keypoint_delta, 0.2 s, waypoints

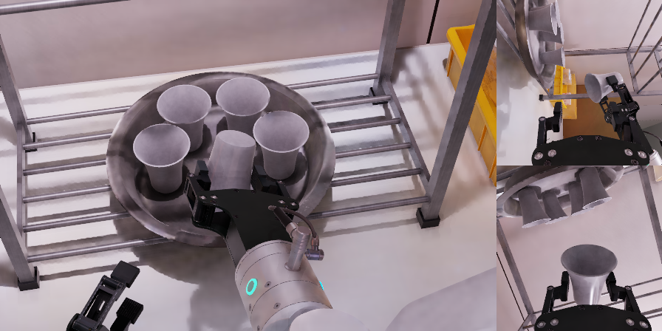R -15 553 431, -24 34 91, -94 -30 -14, 47. L -109 601 338, 42 2 91, 6 -100 -1, 58. Camera 782, 0 78 63, 100 0 0

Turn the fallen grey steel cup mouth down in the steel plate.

R508518491448470498534502506 L506487506518513494499502499
